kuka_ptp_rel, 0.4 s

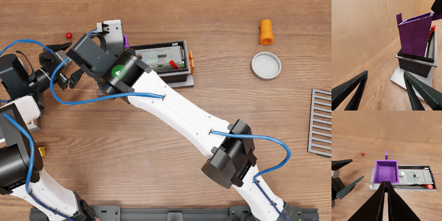R joints 54 132 134 -59 30 38, 402 154 206, 68 8 -73, 13 -99 1, 6. L joints 24 109 50 30 64 45, 441 279 129, 71 -67 -21, -70 -65 -29, 74. Camera 28 35 895, 31 -1 -95, 0 -100 1

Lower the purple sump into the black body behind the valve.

R: PTP_REL {A1 -0.31, A2 -1.93, A3 -5.33, A4 4.17, A5 0.30, A6 -0.59}
R: GRIP(0.0)
L: GRIP(73.9)
